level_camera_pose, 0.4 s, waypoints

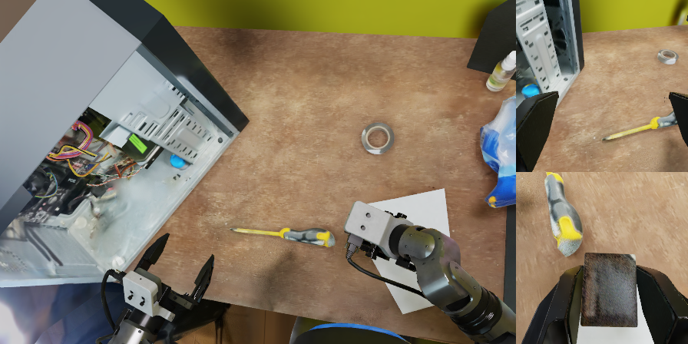R -17 804 72, -63 73 27, 41 2 91, 36. L -281 681 29, 40 28 87, 91 -3 -41, 82. Camera 866, -23 95 21, 97 24 0
R496701268437573527541502591036 L430670257540528587591497459082

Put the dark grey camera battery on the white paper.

R518702251438571534548500588000
